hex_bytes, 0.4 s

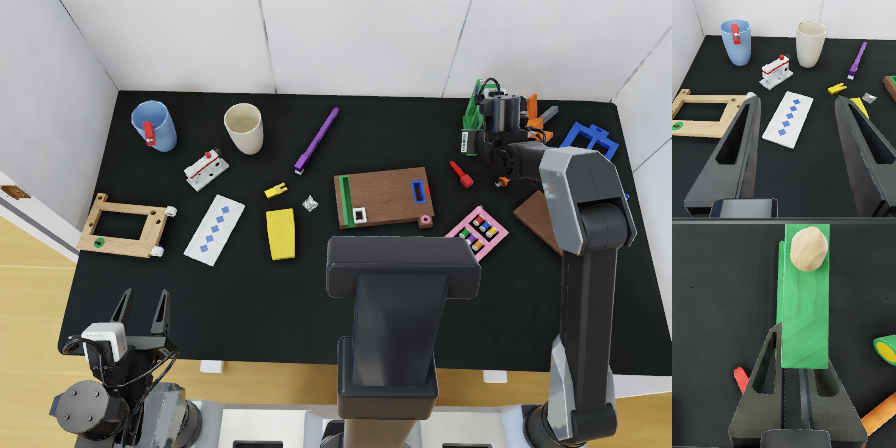R 295 891 582, 1 73 68, 100 -1 0, 12. L -284 701 180, 3 15 99, 100 -3 -2, 49. Camera 968, -1 92 39, 100 1 0

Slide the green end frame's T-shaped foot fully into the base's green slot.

9594FB4F697589A581FFFBC2974AF164A6DC908AE5
